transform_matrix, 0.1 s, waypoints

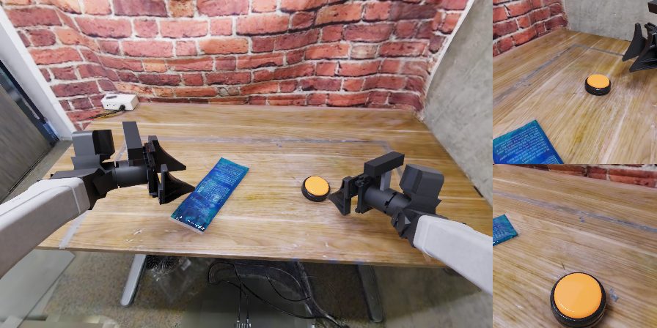R 437 -258 98, 80 45 -40, 47 -88 -5, 74. L 412 157 178, 45 -86 -25, -88 -47 2, 74. Camera 51 -4 616, 69 2 -73, 3 -100 0
right matrix: 0.374 0.471 0.799 0.437 0.150 -0.881 0.449 -0.258 0.915 -0.049 -0.400 0.098; gripper: 0.074
left matrix: 0.132 -0.884 0.449 0.412 -0.214 -0.467 -0.858 0.157 0.968 0.017 -0.251 0.178; gripper: 0.074

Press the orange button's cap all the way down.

right matrix: 0.245 0.493 0.835 0.448 0.187 -0.869 0.458 -0.258 0.951 0.044 -0.305 0.138
left matrix: 0.136 -0.886 0.444 0.412 -0.214 -0.464 -0.860 0.157 0.967 0.022 -0.253 0.178
